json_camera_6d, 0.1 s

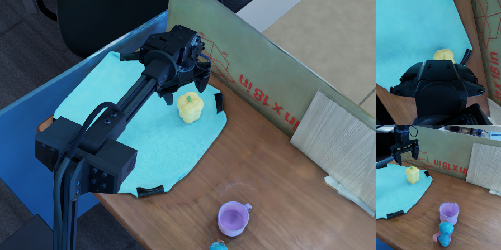R -8 -61 863, 0 42 91, 90 -40 19, 52. Camera 830, 0 -48 -88
{"arm": {"position": [-0.008, -0.061, 0.863], "rotation": [-0.439, -0.816, 0.376, 0.899, -0.397, 0.187], "gripper": 0.052}}

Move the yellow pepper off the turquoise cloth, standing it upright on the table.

{"arm": {"position": [-0.002, -0.059, 0.869], "rotation": [-0.514, -0.767, 0.385, 0.858, -0.460, 0.230], "gripper": 0.052}}
